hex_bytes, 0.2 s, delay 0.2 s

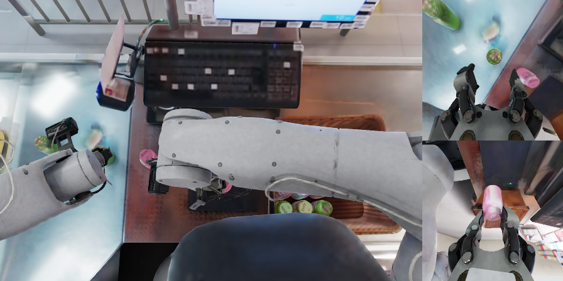R 20 670 106, 22 98 -1, 4 1 100, 37. L -314 839 187, -19 91 36, 88 -1 48, 70. Camera 964, 0 96 27, 100 0 0

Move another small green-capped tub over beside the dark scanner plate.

54C80E9197E17FA752DE48008008008008008006A3
